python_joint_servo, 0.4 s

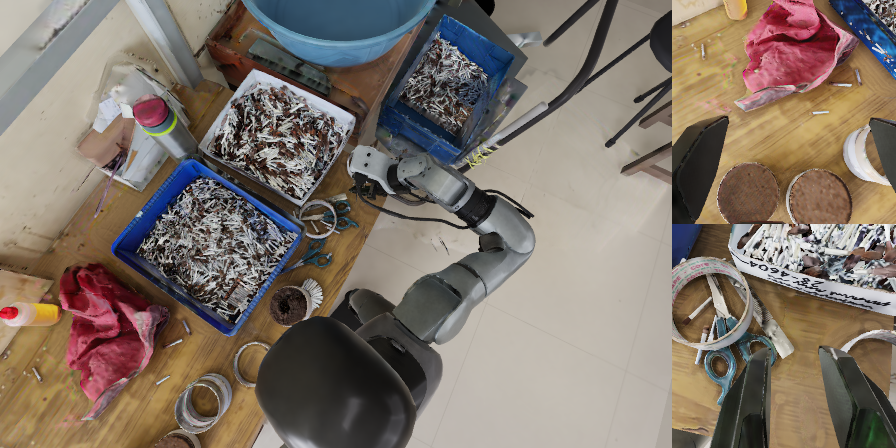R joints 14 -67 -38 -25 53 56 37, 238 -276 89, 61 30 -73, 43 -90 -2, 25. L joints 18 80 72 3 -27 60 -84, 214 365 205, 71 -34 -62, -39 -92 5, 82. Camera 92 -36 794, 16 -20 -97, -75 -66 1
right.servo_j([0.241, -1.168, -0.663, -0.444, 0.924, 0.973, 0.640])
right.gripper.move(0.025)
left.servo_j([0.307, 1.404, 1.263, 0.050, -0.476, 1.043, -1.458])
left.gripper.move(0.082)

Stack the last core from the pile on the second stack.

right.servo_j([0.281, -1.158, -0.615, -0.286, 0.800, 0.827, 0.740])
right.gripper.move(0.027)
